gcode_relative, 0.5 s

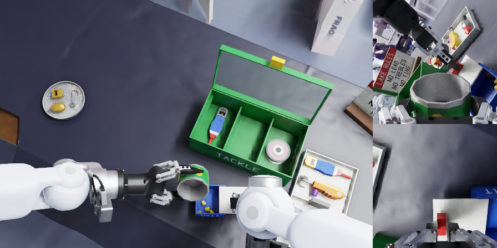R 411 -69 51, 24 9 -97, -36 93 -1, 12. L 392 54 105, 45 -84 -31, -56 1 -83, 74. Camera 170 -13 1026, 35 15 -92, 38 -92 0

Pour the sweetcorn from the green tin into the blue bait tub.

T1 G91 G1 X0.0 Y0.0 Z0.0 A0.0 B0.0 C0.0 S0.0
T2 G91 G1 X-25.8 Y21.7 Z-26.6 A-14.8 B32.9 C3.2 S61.2
